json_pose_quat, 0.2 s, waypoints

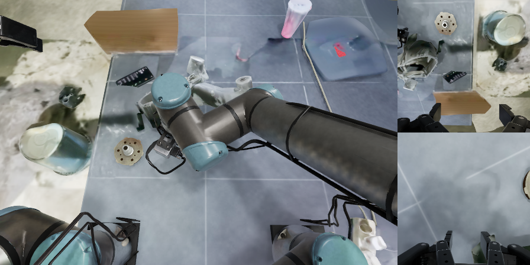R 308 61 86, 0 0 -100, 46 89 0, 46. L 372 341 443, 49 0 -87, 2 100 1, 87. Camera 73 2 748, 39 1 -92, 1 -100 -1
{"right": {"position": [0.308, 0.061, 0.086], "rotation": [0.000, 0.239, 0.971, 0.000], "gripper": 0.046}, "left": {"position": [0.372, 0.341, 0.443], "rotation": [0.255, 0.011, 0.967, 0.003], "gripper": 0.087}}

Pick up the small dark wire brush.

{"right": {"position": [0.298, 0.026, 0.078], "rotation": [0.000, 0.239, 0.971, -0.001]}}
